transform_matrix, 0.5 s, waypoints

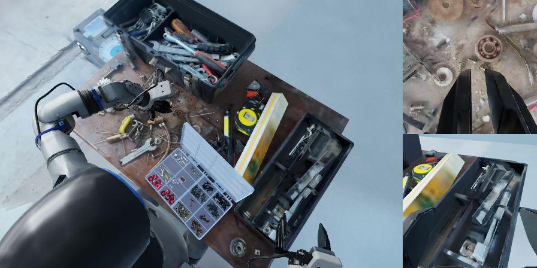R 228 -277 142, 89 36 -27, 36 -93 -4, 82. L 303 205 28, 42 -42 -80, -65 -76 5, 12. Camera 116 -68 680, 26 19 -95, 60 -80 0
right matrix: 0.271 0.360 0.893 0.228 0.060 -0.932 0.358 -0.277 0.961 -0.043 -0.274 0.142; gripper: 0.082
left matrix: 0.630 -0.652 0.423 0.303 -0.502 -0.757 -0.419 0.205 0.593 0.052 -0.803 0.028; gripper: 0.012

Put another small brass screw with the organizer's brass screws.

left matrix: 0.632 -0.614 0.472 0.315 -0.481 -0.789 -0.382 0.216 0.607 0.014 -0.795 0.021; gripper: 0.011
